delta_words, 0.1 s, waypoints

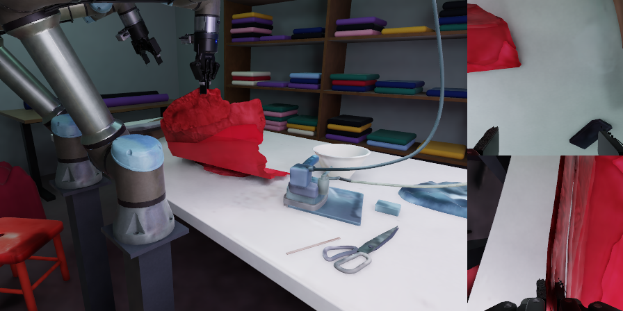R -93 79 1007, -5 100 2, 51 1 86, 9. L -333 -3 1333, 31 88 35, -73 -1 68, 88. Camera 411, 0 29 96, 100 0 0

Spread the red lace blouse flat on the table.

R left 43 up 62 near 77 ccw 1 close 9
